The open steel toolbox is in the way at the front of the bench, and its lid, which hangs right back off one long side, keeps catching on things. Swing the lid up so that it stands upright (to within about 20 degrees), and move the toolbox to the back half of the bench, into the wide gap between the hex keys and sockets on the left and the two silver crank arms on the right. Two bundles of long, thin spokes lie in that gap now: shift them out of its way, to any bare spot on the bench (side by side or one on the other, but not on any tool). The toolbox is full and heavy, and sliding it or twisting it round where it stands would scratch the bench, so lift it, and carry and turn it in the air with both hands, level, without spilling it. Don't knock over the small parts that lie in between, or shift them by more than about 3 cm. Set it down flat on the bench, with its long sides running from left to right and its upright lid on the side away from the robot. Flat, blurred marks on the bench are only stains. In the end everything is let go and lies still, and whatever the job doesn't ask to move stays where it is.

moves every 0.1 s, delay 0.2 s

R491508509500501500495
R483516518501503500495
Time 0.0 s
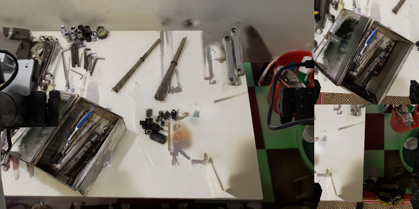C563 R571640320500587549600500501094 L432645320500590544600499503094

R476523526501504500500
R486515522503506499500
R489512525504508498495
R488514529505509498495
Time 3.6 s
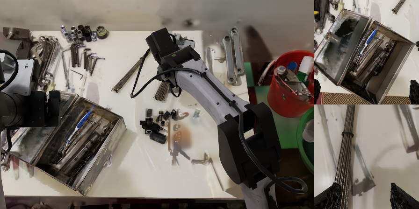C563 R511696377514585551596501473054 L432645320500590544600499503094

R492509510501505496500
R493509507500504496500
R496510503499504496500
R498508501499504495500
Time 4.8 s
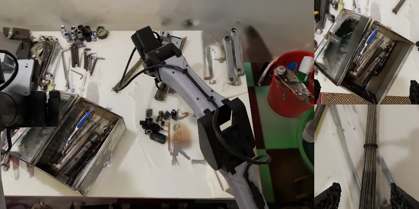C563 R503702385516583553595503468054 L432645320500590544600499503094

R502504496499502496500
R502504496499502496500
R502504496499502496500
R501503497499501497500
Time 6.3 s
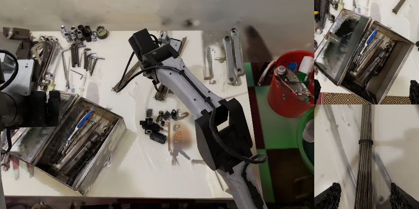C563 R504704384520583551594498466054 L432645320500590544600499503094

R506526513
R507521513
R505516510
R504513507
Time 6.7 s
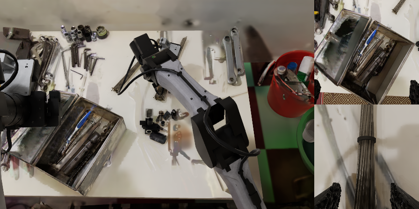C563 R504711386521584551594498465054 L432645320500590544600499503094

R503511505
R503510504
R503509504500498500460
R503510503500498500460
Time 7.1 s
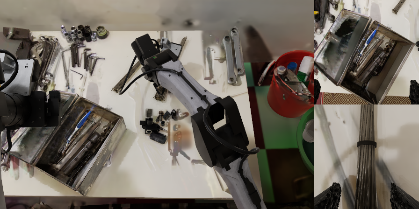C563 R505712387521583552594499465054 L432645320500590544600499503094

R503508503500499500466
R503508501499499501472
R503508500498500501472
R503509499498500501472
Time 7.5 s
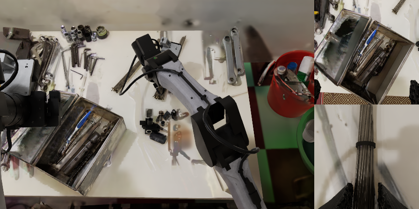C563 R505712388520582553594499466028 L432645320500590544600499503094

R503497498
R502487497
R500474493
R499461489
R497457489
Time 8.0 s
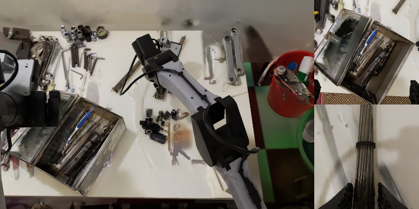C563 R505712388520582553594499466028 L432645320500590544600499503094

R496455490
R494457493502500502490
R494459496504501503490
R495460498505501503490
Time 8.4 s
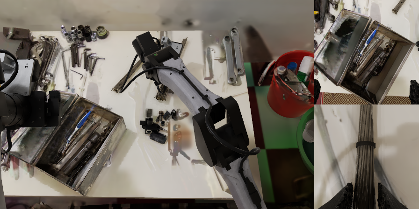C563 R506710386522585549594495467028 L432645320500590544600499503094

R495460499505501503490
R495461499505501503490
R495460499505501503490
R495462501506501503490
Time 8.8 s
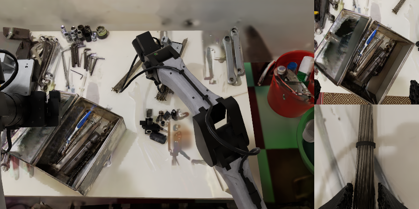C563 R506710385522585548594494467028 L432645320500590544600499503094

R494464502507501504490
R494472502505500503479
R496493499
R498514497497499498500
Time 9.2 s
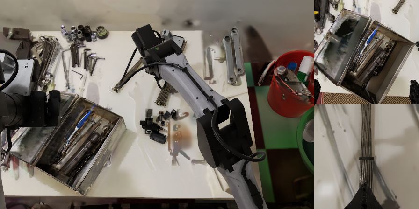C563 R506699386520583552594499465000 L432645320500590544600499503094

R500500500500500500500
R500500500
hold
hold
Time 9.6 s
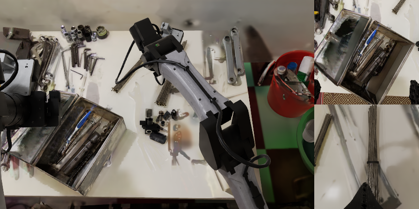C563 R504694386518582555594502466000 L432645320500590544600499503094

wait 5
R501501500500500500540
R501500500500500500540
R501501500500500500535
R501500500500500500511
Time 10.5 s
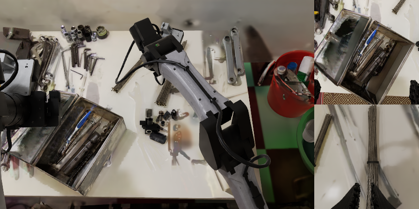C563 R504694386518582555594503465026 L432645320500590544600499503094

R500500501500500500506
R500498501
R500498501
R500498501
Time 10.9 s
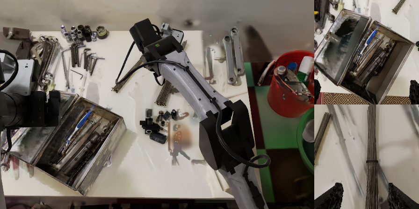C563 R504695386518582554594502465049 L432645320500590544600499503094

R502513497497499500500
R504527493494499499500
R505534491493499499500
R504533497495499501500
R501529503497499502500
R500525507499498503500
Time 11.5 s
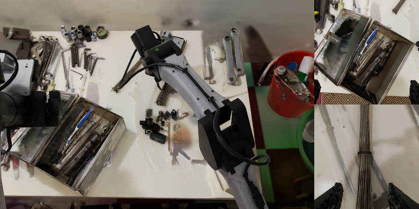C563 R506702383521585549594497465049 L432645320500590544600499503094

R499524508499498503500
R501528507498499502500
R503527508
R504529508
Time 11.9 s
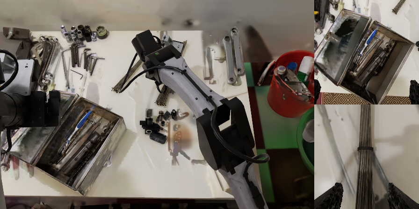C563 R506705383520585549594498466049 L432645320500590544600499503094

R504532506497499500500
R504536505496498500500
R504539504495498499500
R505541504495498499500
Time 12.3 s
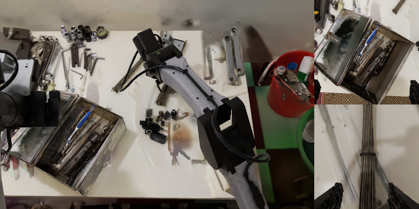C563 R506705385518584551594501465049 L432645320500590544600499503094

R505539503495498499500
R505535503495498499500
R504531502495499500500
R503531502495499500500
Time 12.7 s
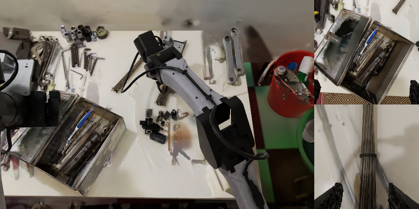C563 R506707385518584551594500466049 L432645320500590544600499503094

R503530502495499500500
R503529502496499500500
R503523502497499500500
R501512502
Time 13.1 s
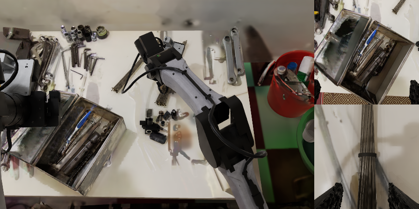C563 R506711385519585549594499466049 L432645320500590544600499503094

R500506500
R500506499
R500506497
R501505497
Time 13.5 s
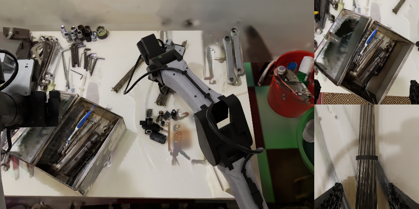C563 R507714386518585549594500466049 L432645320500590544600499503094

R501505497
R501505497
R501505497
R501505497
R501504497498500499460
R501503497498500499460
R501503496498500499469
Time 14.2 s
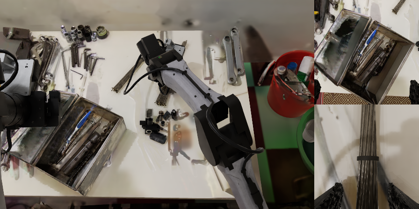C563 R507714387518585549594500467040 L432645320500590544600499503094

R502503495498500499473
R502496495498500499473
R502488495498500499473
R501477493
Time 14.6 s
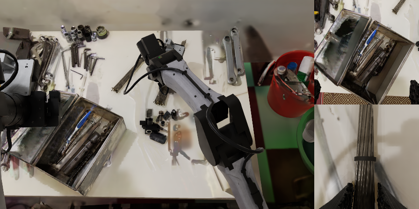C563 R506714387517585550594501467028 L432645320500590544600499503094

R499466491
R498456489
R496449489
R497449493
R495448496504501501490
R494450500506501501490
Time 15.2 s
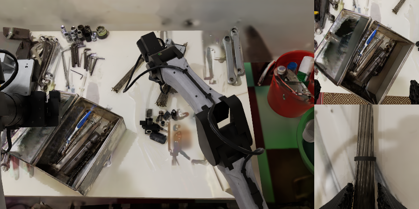C563 R508712384519588544594496467028 L432645320500590544600499503094

R494453501507501502490
R494458502507501502490
R494460501507501502490
R494460502507501502490
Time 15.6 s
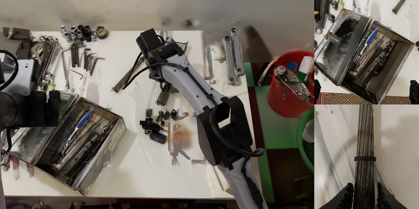C563 R508709383520588543594495467028 L432645320500590544600499503094

R493460502507501502490
R493460503508501502490
R495465504507501502490
R499472503506501501490
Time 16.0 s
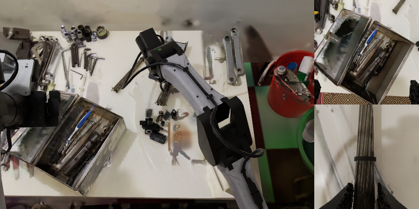C563 R507707382520588542594495467028 L432645320500590544600499503094

R502480504505501500490
R504491503503501499490
R504500502
R503505501
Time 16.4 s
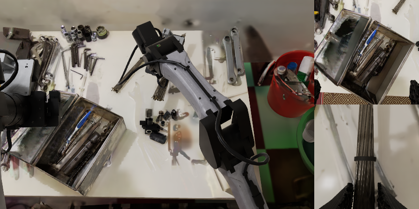C563 R506698383518586548594499467028 L432645320500590544600499503094

R502506501
R501506501
R501506501
R501506500
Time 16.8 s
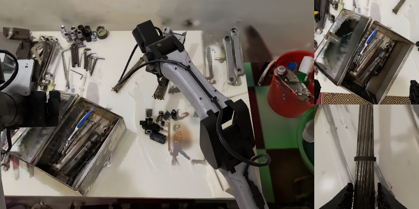C563 R506698383518586548594498467028 L432645320500590544600499503094

R501506501
R501506500
R501505501
R500505501
R499502502
R499502502
R500502501
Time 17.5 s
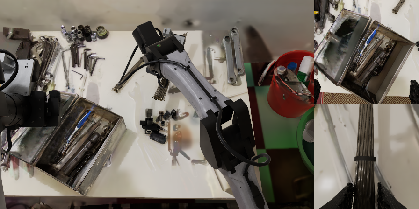C563 R506698383519586548594498467028 L432645320500590544600499503094

R500502501
R500503500
R500502500
hold
hold
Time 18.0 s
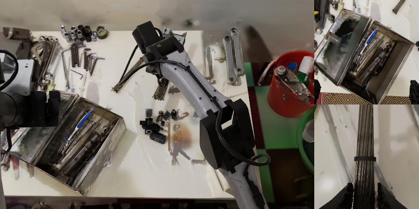C563 R506699383518586548594498467028 L432645320500590544600499503094

hold
R512501491 L506507510500503500500
R524500482499498500490 L513515521500505500500
R533494475500496500490 L518522530500507500500
R525477488504497503490 L514520528501505500500
R519467494509496506490 L512518530502505500500
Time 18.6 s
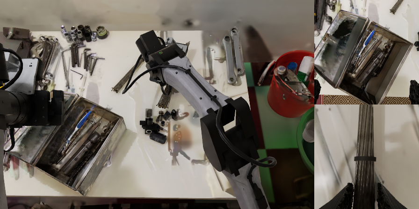C563 R511706377522588543594492468028 L435647323502590544600498499094

R515471490509494507490 L513517533503505501500
R519482475505493506490 L517520537503507501500
R513487482503494505490 L514518530502505500500
R510488483504494505490 L512518530503505500500
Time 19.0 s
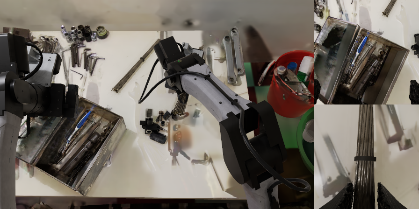C563 R521702370521587545595493469028 L439653331505590543600498492094

R508489481505494505490 L514518532503506500500
R511491469503493505490 L519522536503507500500
R508488478503494505490 L516520530502506500500
R508487481505495506490 L516519530502507500500
